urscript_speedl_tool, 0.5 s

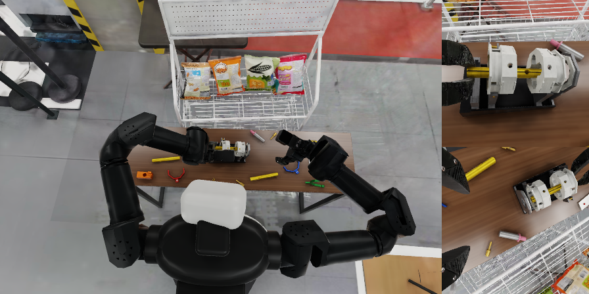R 259 1139 409, -30 89 34, 45 -18 87, 80. L -38 1222 447, 17 87 46, -9 48 -87, 17. Camera 1327, -1 94 35, 100 1 0

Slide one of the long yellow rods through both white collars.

speedl(in_tool([0.000, 0.000, 0.000, 0.00, 0.00, 0.00]), a=5) # right
rq_move(51) # right
speedl(in_tool([0.025, 0.000, 0.009, 0.00, 0.00, 0.00]), a=5) # left
rq_move(255) # left
